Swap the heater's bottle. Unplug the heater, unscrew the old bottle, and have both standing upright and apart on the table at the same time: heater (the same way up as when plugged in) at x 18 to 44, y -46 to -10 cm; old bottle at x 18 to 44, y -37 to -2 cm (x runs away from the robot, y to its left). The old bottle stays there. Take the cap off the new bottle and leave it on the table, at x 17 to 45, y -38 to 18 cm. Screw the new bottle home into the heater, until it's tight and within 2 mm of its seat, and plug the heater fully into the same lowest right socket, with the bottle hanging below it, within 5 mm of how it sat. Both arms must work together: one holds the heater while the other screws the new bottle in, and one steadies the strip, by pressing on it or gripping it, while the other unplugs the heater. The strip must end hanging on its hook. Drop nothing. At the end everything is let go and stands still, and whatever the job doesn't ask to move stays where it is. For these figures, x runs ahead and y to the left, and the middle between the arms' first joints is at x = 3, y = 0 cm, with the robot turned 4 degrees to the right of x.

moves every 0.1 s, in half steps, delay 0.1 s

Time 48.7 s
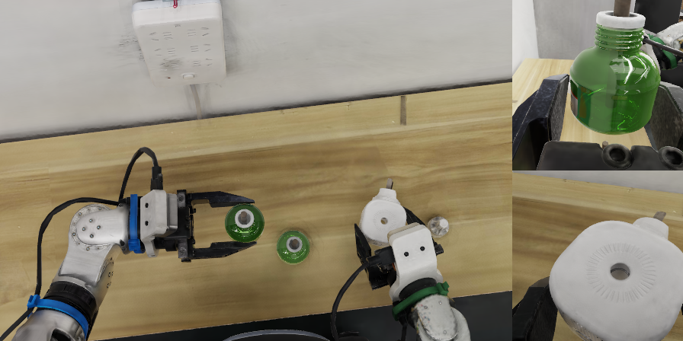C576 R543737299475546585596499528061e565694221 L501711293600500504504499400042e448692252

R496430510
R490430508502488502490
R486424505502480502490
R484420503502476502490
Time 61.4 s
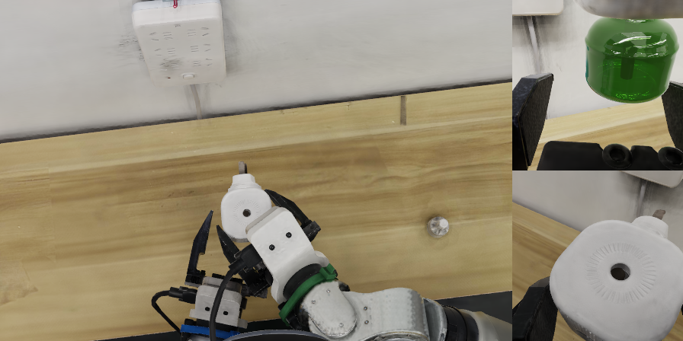C576 R499700295450545574583500556061e564692255 L497714295521503598598505479061e454701223

R496498500500472500490 L512476501504532490500
R494502498498464500490 L514472501505540488500
R496504498498460500490 L514470501505546486500
R494500500498458502490 L512470499505546486500
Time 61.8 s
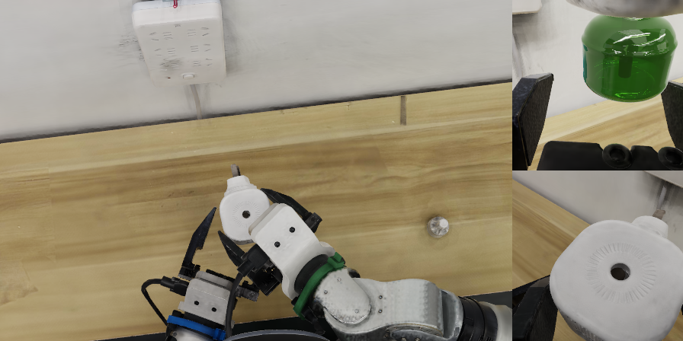C576 R498700294439547564572499569061e569688256 L498715295537504593592506462061e450698225

R498500502500458502490 L510470498503546486500
R498498504500458500490 L508474498503546488500
R498498504500458500490 L508472498503546488500
R498498504500458500490 L508472498503546488500
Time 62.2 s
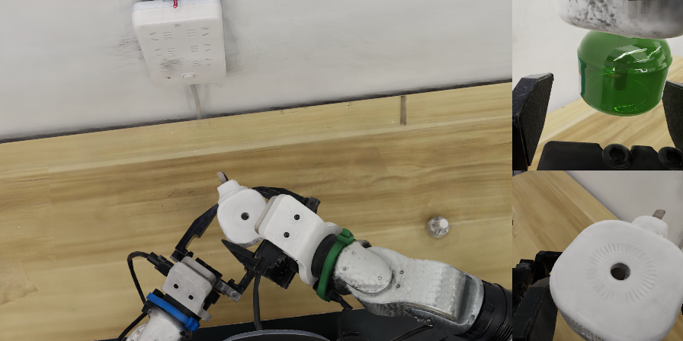C576 R498701294424547545552500586061e574682258 L499714295560505579579503439061e443695230

R500502502498466500490 L506474498503538488500
R502502504500474500490 L504474498505528488500
R502500504500486500490 L504474498506516490477
R504500506 L502472500508508492477
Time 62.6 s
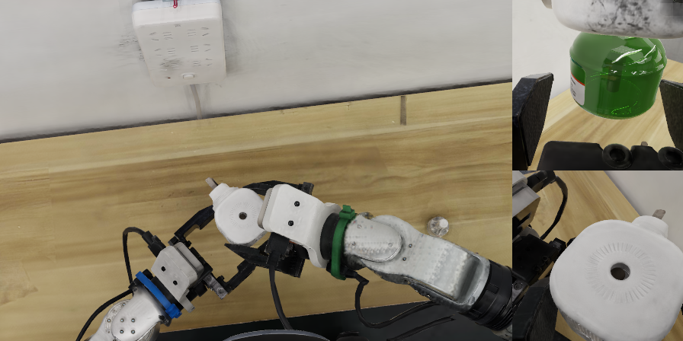C576 R497701293417547529534501594061e575679260 L500714294575506566566499425056e441693234

R504498506 L502470502508506492487
R504498506 L502470502508504492495
R504498506 L502470504508504492500
R504498506 L502470502508504492500
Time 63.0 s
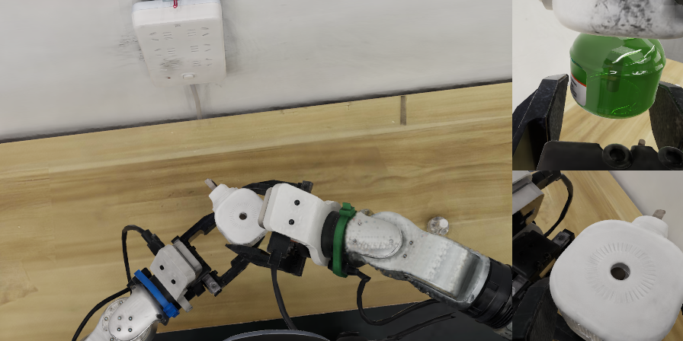C576 R497701293416547528532501595061e575678260 L500714294576506565565499424043e441693234

R504498506 L502472502508504492506
R504498506 L502472502508504492500
R504498508500510500490 L502472504508496492500
R504498508500518500490 L502472504508486492500
R506498508500530500490 L502470504510474492500
R506498510500538500490 L502470506510466492500
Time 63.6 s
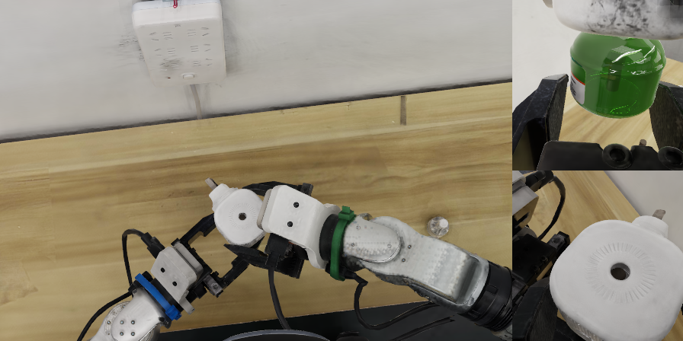C576 R497701293418548532537501593061e574679260 L500715294572507569569498428044e441693233

R508496510502544500490 L500468508512462493500
R508496510502546500490 L500468508512462495500
R510496510502546498490 L500468506512462495500
R510496510502544498490 L500470506510462494500
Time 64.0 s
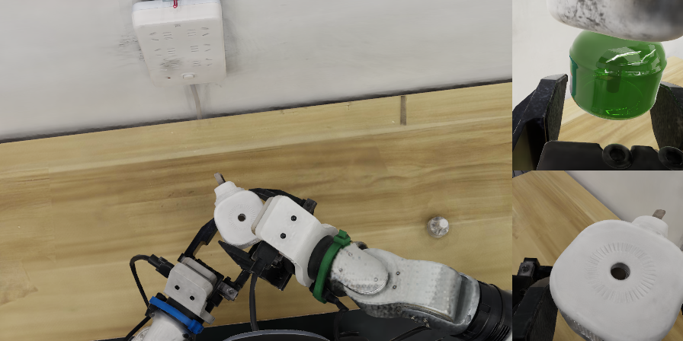C576 R497701293428547550558501582061e572684257 L499715294553506584585499447044e445696228

R510498510502544498490 L502470504510462494500
R510500508500544498490 L502472502510462494500
R510502506500538498490 L502474502510470496500e543518476
R510502504500532498490 L504474500510476494500
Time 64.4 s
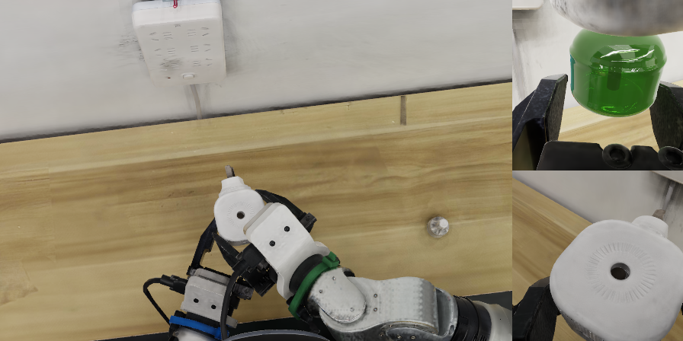C576 R497700294442547567576501565061e566690256 L498714295530506595595501470044e451699224

R508502504500520498490 L504476500508488494500
R506502502500510498490 L504476500508496494500
R506508500 L508480500508504496522
R506508500 L508480500506504494523
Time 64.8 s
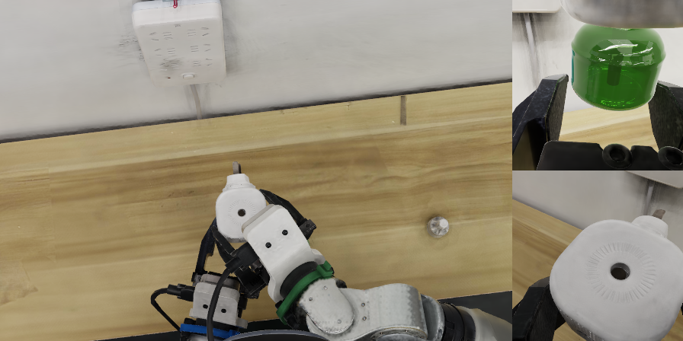C576 R498700295449546573582501557061e563693255 L498714295521505598598502478048e455701221

R502506498 L508478500508504492514
R500506496 L510476500508504492500
R500506496 L510476500508504492500
R500506496 L510474500508506490500
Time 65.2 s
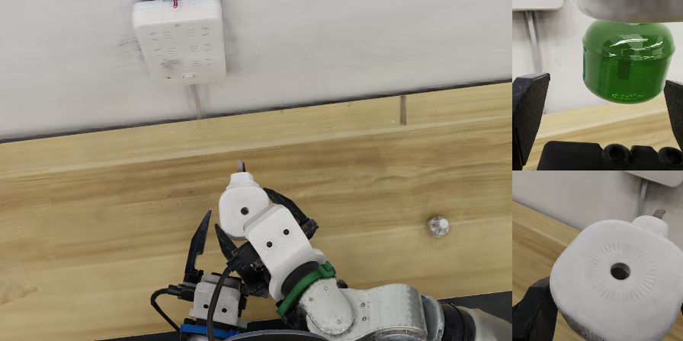C576 R498700295451547574583500556061e563693255 L497714295521506598598503479065e455700221

R498504496 L512476501508506490500
R498504496 L507476488506512490500
R498504496 L501476476506520490500
R498504496 L488474455506532490500
R498504496 L479470445509542486500
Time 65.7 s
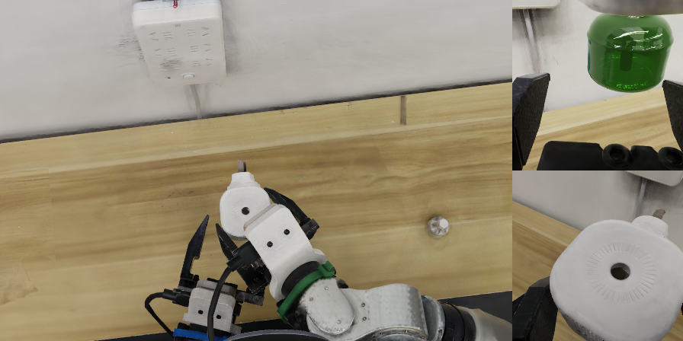C576 R499700295451547574583499555061e563693255 L496715292526506596596504473065e452698220

R492502504500498502490 L458468456509540486500
R487500513500498506490 L441464473509532484500
R487498517500498506490 L443468487507522486500
R476490537499496512490 L454470496507516486500
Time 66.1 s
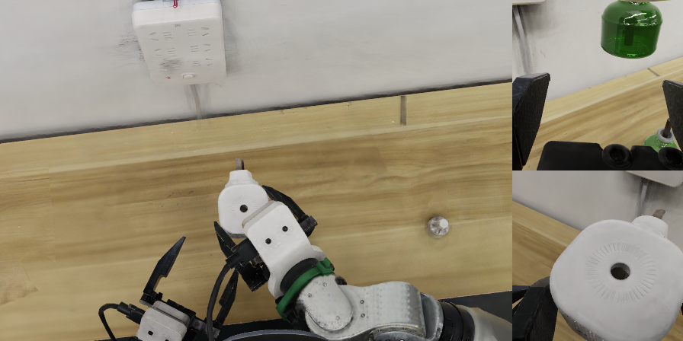C576 R498701296450546573583500556061e563692256 L488714285546507589589503454065e440690218

R465484556501496518490 L464472500509512486500
R472486551501498518490 L476476501508508490500
R476490549501500516490 L488474501508504492500
R476488549501498516490 L498474502508504492500
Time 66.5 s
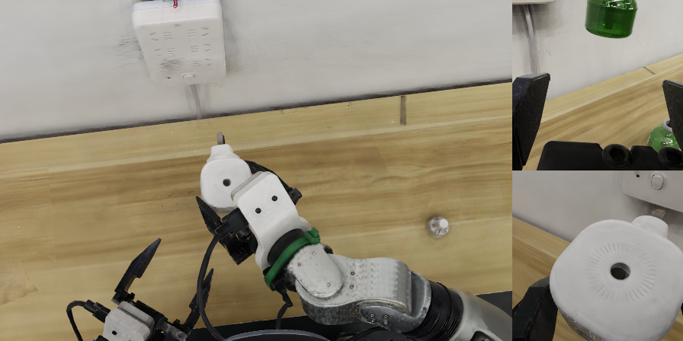C576 R493699304444542572581508558061e560692259 L482714284550506586586500449065e437687219

R476484553501500514490 L500476502508504492500
R486488535502500510490 L502476502508504492500
R491492530502500506490 L502478502508502492500
R493492528 L502476502508502492500
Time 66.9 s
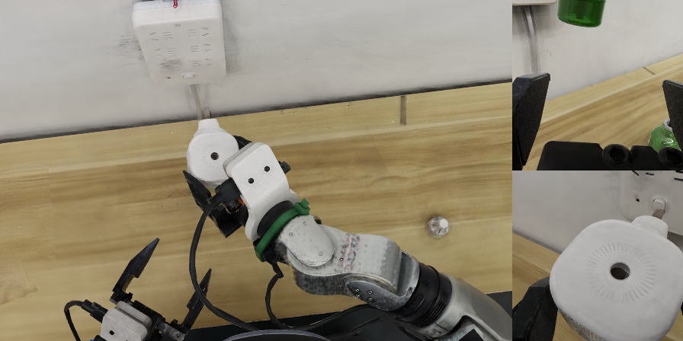C576 R489698310441539571580513559061e557691262 L481714284551505586586500449065e436686219

R493492532502500504490 L502476502508502492500
R493492528502500506490 L504476502508504492500
R495492522 L504476502508504494500
R495490520 L504476502508504492500
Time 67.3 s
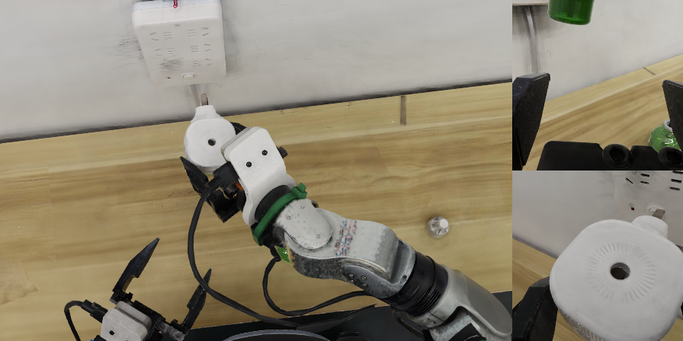C576 R488698314441538571579514559061e556690264 L481714284551505586586500449065e436687219

R495490520 L502476502506502492500
R497490522 L502476502506502494500
R497490520 L502476502506504494500
R497490514 L502478500508504494500
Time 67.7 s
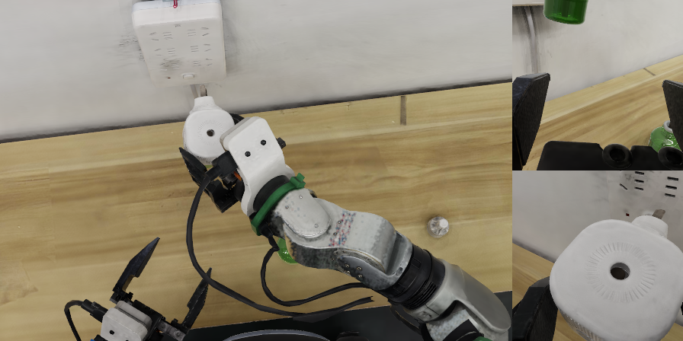C576 R488699317441538571579514559061e556690265 L481713284551505586586500449065e436686219

R498490510 L504478500508504492500
R498488506 L504476500508502492500
R498488506 L504476500508504492500
R498488506 L504476502508504492500
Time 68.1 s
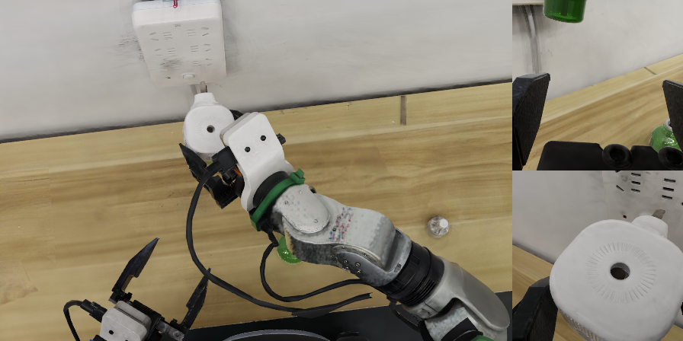C576 R488699318441538571580514559061e555689265 L481714284551506586586500449065e436686219

R498488506 L504476502508504492500
R498488506 L504476502508504492500
R498486506 L504476502508502492500
R498486506 L504476502508502492500
R498490504 L504476502508502492500
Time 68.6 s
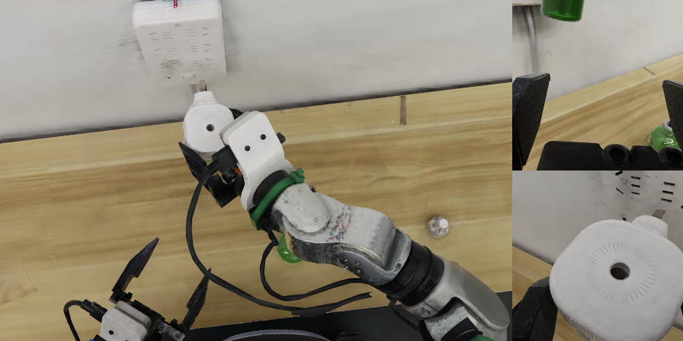C576 R488698318440538571579514559061e555689265 L481714284551505586586500449065e436686219

R498494502 L504476500508504492500
R498494502 L504476500506504492500
R498494502 L504480500506504494500
R498494502 L502484502504502496500
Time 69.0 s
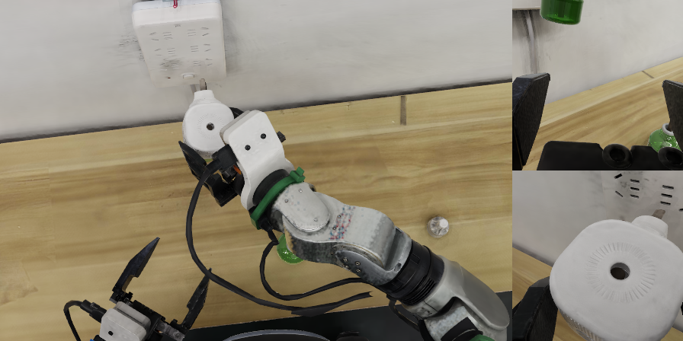C576 R488698318440537571580514559061e555689265 L481713284551504586586500449065e436686219

R498494502 L502486502504502496500
R500494502 L502486502504502496500
R500494502 L500486502506502496500
R498494502 L500486502506502496500
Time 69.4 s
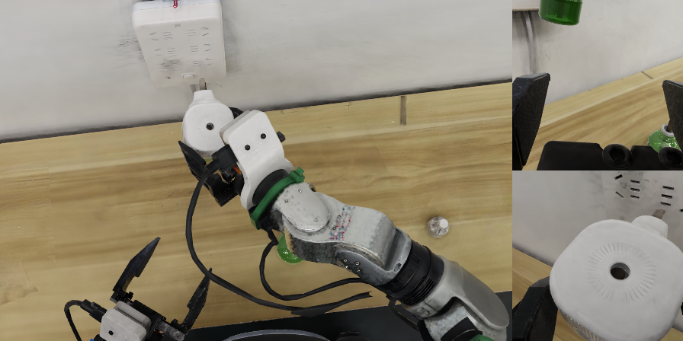C576 R488698318440537571579515559061e555689265 L481713284551504586586499449065e436686219

R498496500 L500486502504502496500
R498496502 L502484500504502496500
R500496502 L502484502504502496500
R500496502 L502486502504502496500
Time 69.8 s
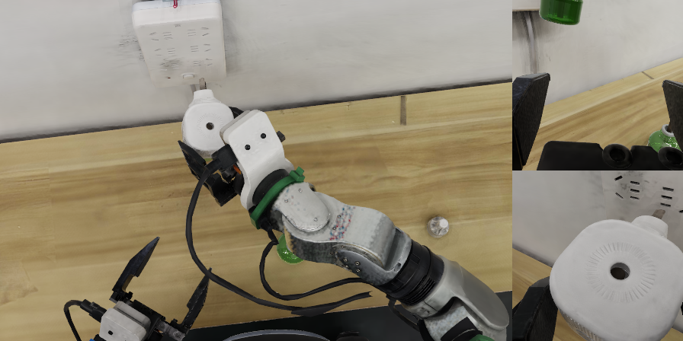C576 R488698318440537571579515559061e555689265 L481712284551504586586499449065e436686219

R498496500 L502486500504502496500
R498496500 L500486500506502496500
R498496500 L500486502506502496500
R500494506 L502486500504502496500
R500494510 L502486502504502496500
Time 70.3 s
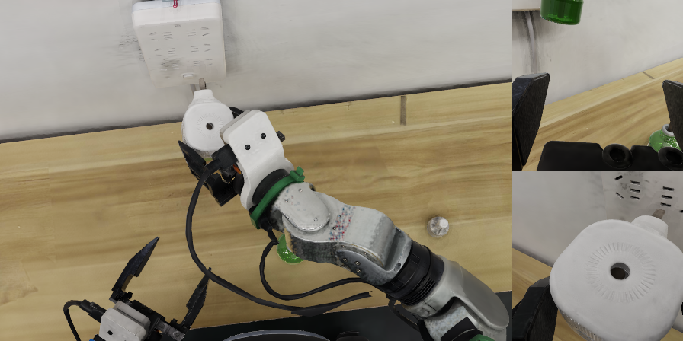C576 R488698318440537571579515559061e555689266 L481713284551504586586500449065e436686219

R497494514 L502484500504502496500
R497494514 L502486500504502496500
R498494510 L502486500504502496500
R500496506 L502486500504502496500
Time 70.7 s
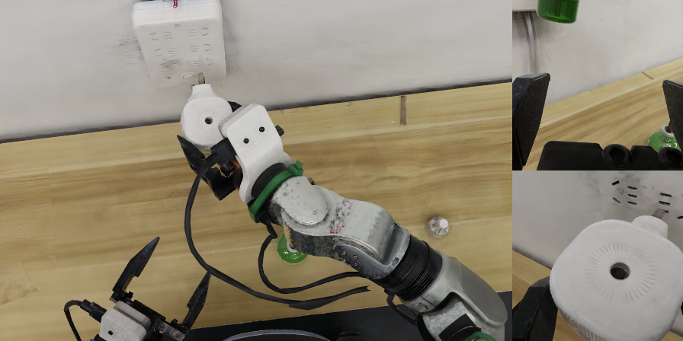C576 R488698320440537571579515559061e555689266 L481712284551504586586499449065e436686219

R500496504 L502486500504502496500
R500494502 L502486500504502496500
R500494502 L502486500506502496500
R500494502 L502486500506502496500
R498494502 L500488500
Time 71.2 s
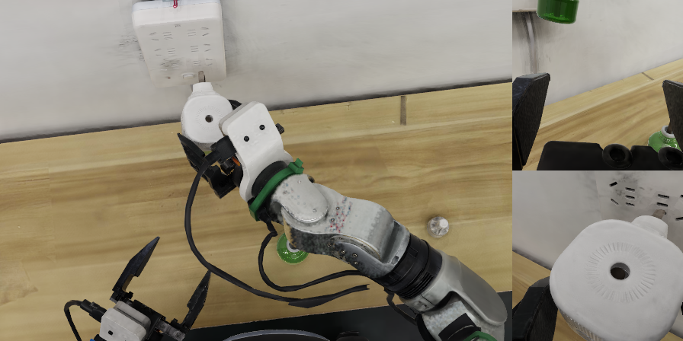C576 R488698320440537571579515559061e554688267 L481712284551503586586499449065e436686219

R498494500 L500492502
R498496500 L502492500
R498494502 L502490500
R500494502 L502490500
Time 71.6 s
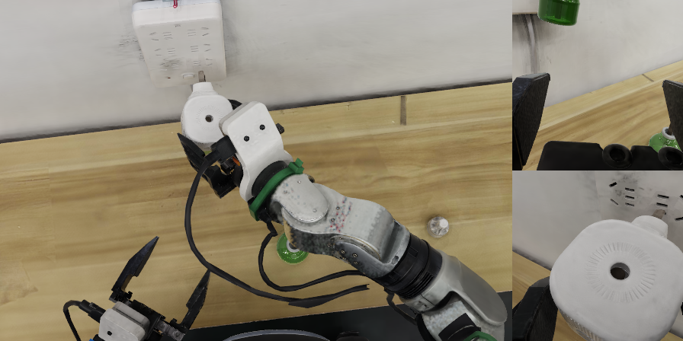C576 R488698320440537571579515559061e554688267 L481712284551502586586499449065e436686219

R500496502 L502490500
R498496500 L502490500
R498494500 L502490502
R498496500 L502490502
R500496500 L502492500
R500496502 L502492500
R498496504 L502492500
R498496506 L500492500
R498496508 L500492502
R498494508 L502492500
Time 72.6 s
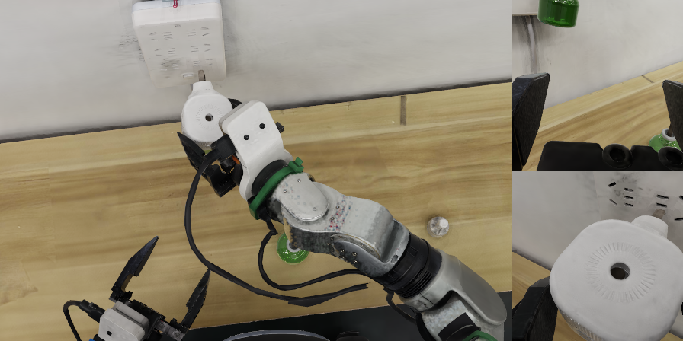C576 R488698321440537571579515559061e554688267 L481712284551502586586499449065e436686219

R498494506 L502494500
R498494504 L502494500
R500494504 L500494500
R500494504 L500494500
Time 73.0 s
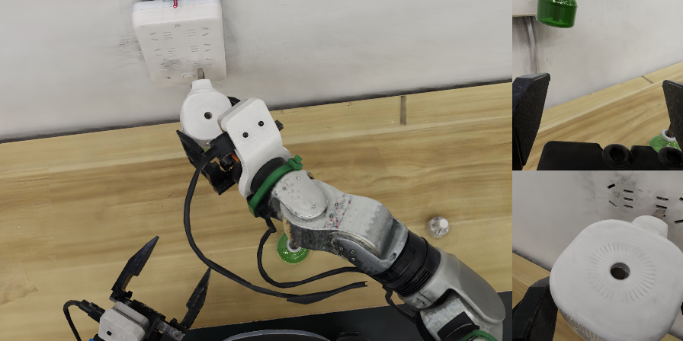C576 R487698321440537571579515559061e554688267 L481711284551502586586499449065e436686219

R500496502 L500494500
R500496502 L502494500
R498496502 L502496500
R498496502 L500496500
R500496502
R500496500
R500496500
R498496500
R498496500
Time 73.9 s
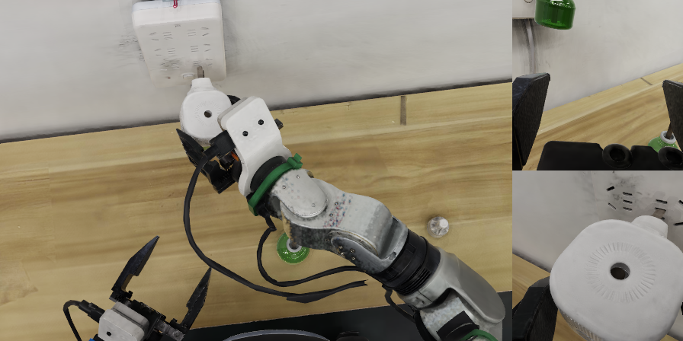C576 R487698322440537571579515559061e554688267 L481711284551501586586499449065e436686219

R500496500
R500496500
R500496500
R498496502
R498496504
R498496504
R500498504
hold
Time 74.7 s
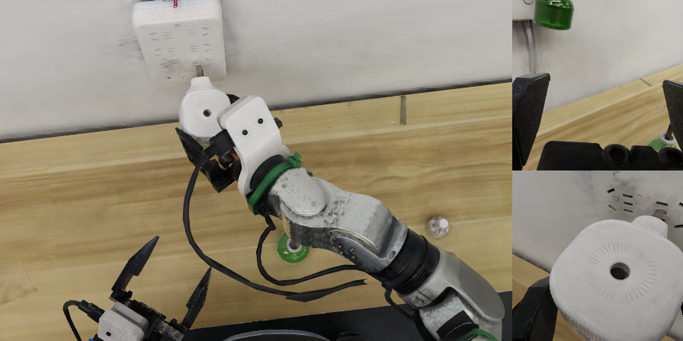C576 R487697322440537571579515559061e554688267 L481711284551500586586499449065e436686219

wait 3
R500498504
R500496504
R500498506
R500500508
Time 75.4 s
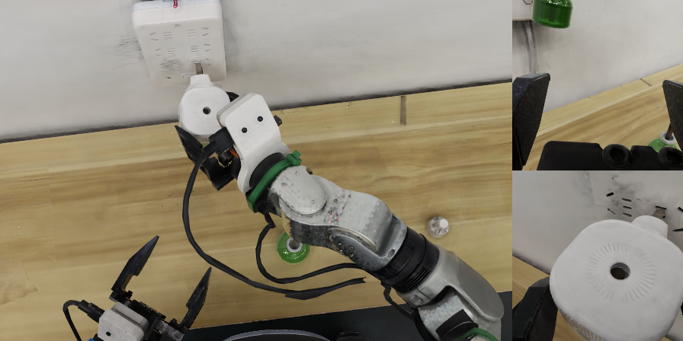C576 R487697323440536571579515559061e553688268 L481711284552500586586499448065e436686219

R500500508
R500498508
R500498504
hold
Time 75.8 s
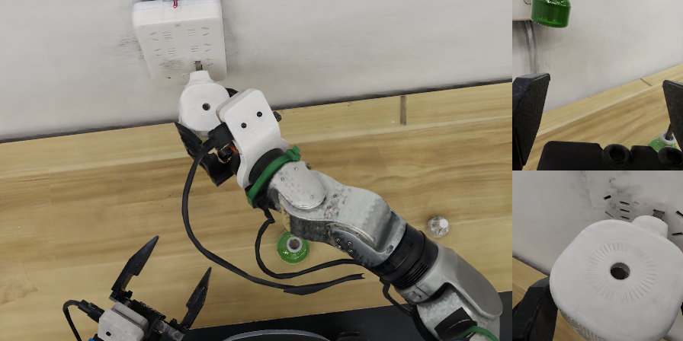C576 R487697324440537571579515559061e553687268 L481711284552500586586499448065e436686219

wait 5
R500498504
R502498506
R502500508
R502500510
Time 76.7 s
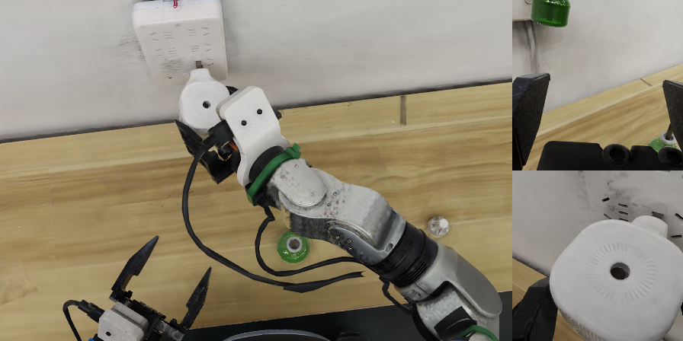C576 R487697324440537571579515559061e553687269 L481711284552500586586499448065e436686219

R503500512
R503500512
R505500512
R507500516500502502490
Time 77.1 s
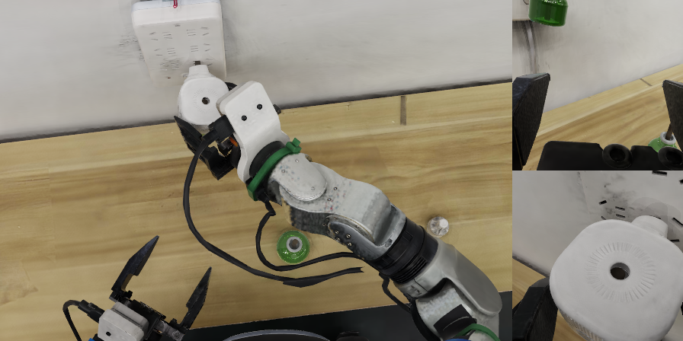C576 R486697325439537570578516560061e553687269 L481711284552500586586499448065e436686219

R509500518
R511500521
R513498523502506498490
R513498523504508498490
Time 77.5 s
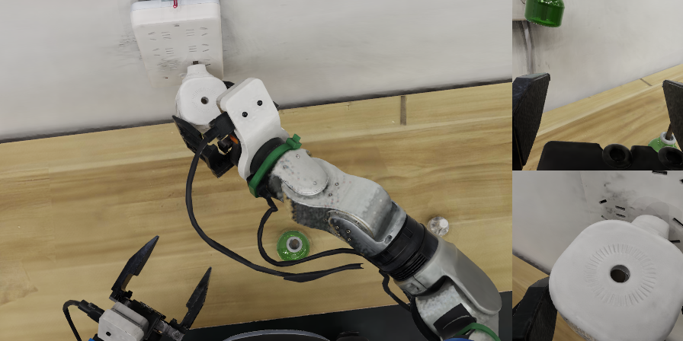C576 R486697326436536568576518562061e553686270 L481711284552500586586499448065e436686219

R513496521504508498490
R513496521504508498490
R513498515502506498490
R513500515502506498490
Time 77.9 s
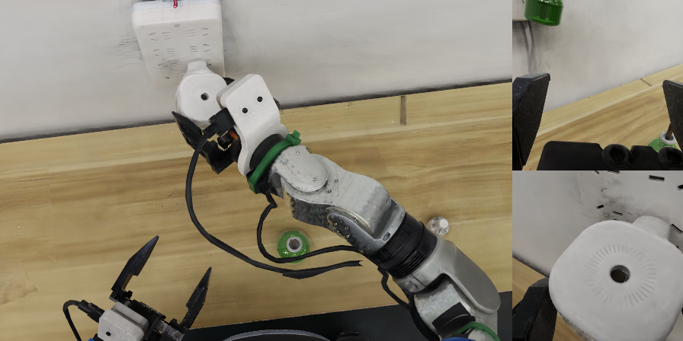C576 R486697327437536568577518562061e552686270 L481711284552500586586499448065e436686219

R513498515502508496490
R513498515502508496490
R513500515502508496490
R513498515502508498490
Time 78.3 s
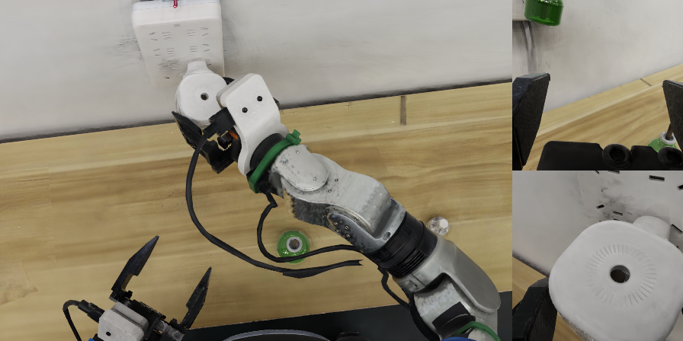C576 R486697327436536568577518562061e552686270 L481711284552500586586499448065e436686219

R513498515502508498490
R513500515502508498490
R513498515502508498490
R513498515502508498490
R513500515502508498490
R513500515502508498490
R513498515502508498490
R513500515502508498490
R513500515502508498490
R513500515502508498490
R513498515502508498490
R510500510502508498490
R506500508502508498490
R506500508502508498516
R508500508502506498515
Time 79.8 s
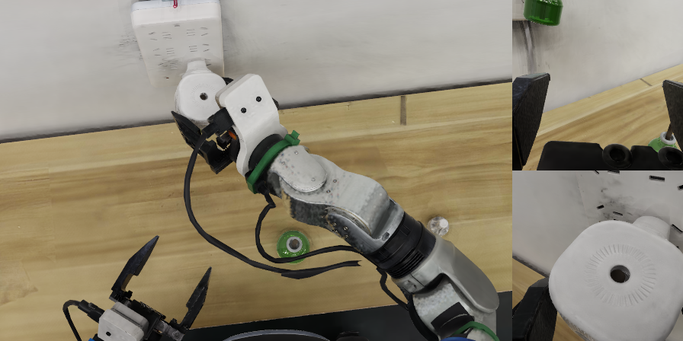C576 R486697327437536569577518561061e552686270 L481711284552500586586499448065e436686219

R508502508502504498513
R504508500
R504508500
R504508498
